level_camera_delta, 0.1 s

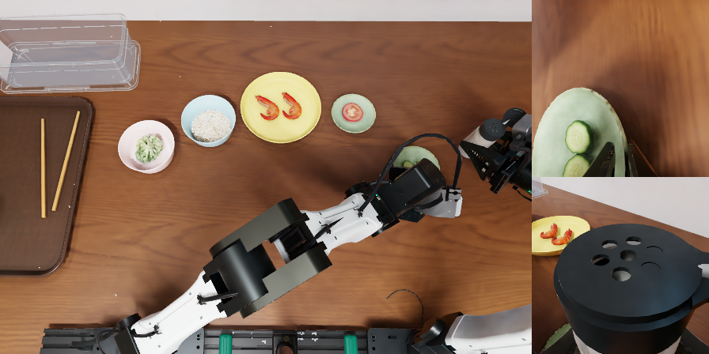R 385 642 301, -61 27 74, 77 0 64, 37. L 323 763 250, 65 65 41, -1 54 -84, 7. Camera 790, 0 94 34, 100 0 0

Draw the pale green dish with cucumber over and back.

R492505494500498504463 L500503502500498499498
